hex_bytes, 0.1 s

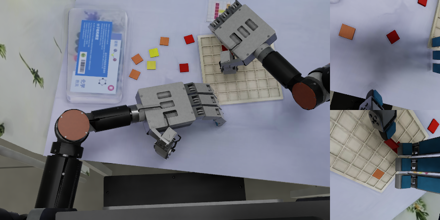R 183 876 430, 30 95 6, 6 4 -100, 11, tips -100 -69 134, -89 -96 126, -59 -104 114, -34 -119 110. L 31 873 186, -15 98 -13, 66 20 73, 141, tips -105 37 147, -155 201 129, -125 219 128, -94 233 127. Camera 907, 0 96 28, 100 0 0

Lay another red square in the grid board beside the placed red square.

7EF805834800800800EC0800800800800800800800800800800800800800800800800800800058800800800800800800800800800800800800
